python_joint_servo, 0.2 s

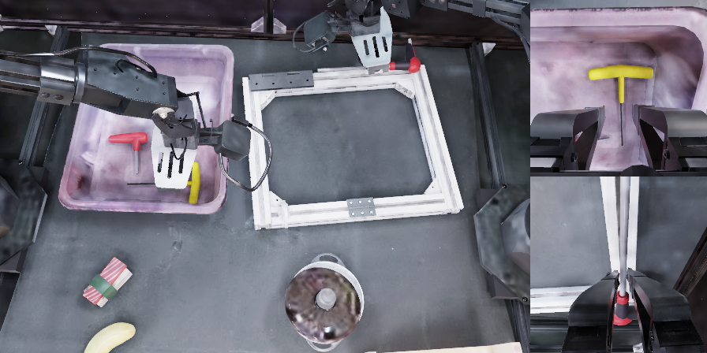R joints -45 22 2 -10 71 -47, 321 -202 63, 3 -19 -98, 99 11 1, 5. L joints 14 9 23 1 61 11, 87 140 68, 1 7 -100, -100 -3 -1, 26. Camera -232 -25 778, 40 2 -92, 5 -100 0
right.servo_j([-0.793, 0.390, 0.041, -0.170, 1.232, -0.829])
right.gripper.move(0.005)
left.servo_j([0.245, 0.159, 0.400, 0.024, 1.065, 0.188])
left.gripper.move(0.026)

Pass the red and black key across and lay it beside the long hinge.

right.servo_j([-0.797, 0.397, 0.043, -0.169, 1.231, -0.830])
right.gripper.move(0.000)
